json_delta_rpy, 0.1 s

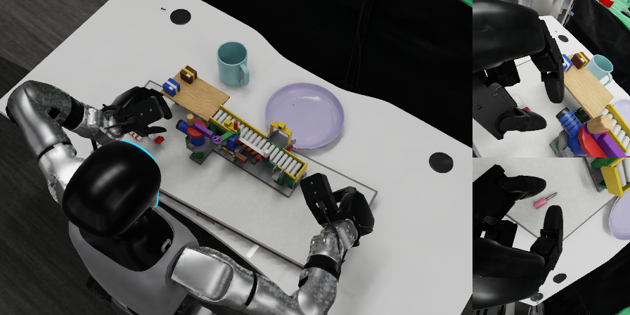R 339 -205 118, 10 66 -74, 99 -15 0, 22, tips -9 69 131, -7 100 128, -48 45 62. L 295 182 168, 28 -56 -78, -94 -32 -11, 24, tips 6 -73 131, 7 -100 129, -40 -46 63. Camera -286 -384 1383, 42 27 -86, 55 -84 0

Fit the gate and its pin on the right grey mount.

{"right": {"position": {"x": 3.5, "y": -8.1, "z": -9.7}, "rotation": {"roll": -3.3, "pitch": 1.0, "yaw": -1.3}, "grip": 0.28}, "left": {"position": {"x": 0.5, "y": 6.1, "z": -5.8}, "rotation": {"roll": 3.5, "pitch": 1.0, "yaw": -1.7}, "grip": 0.32}}
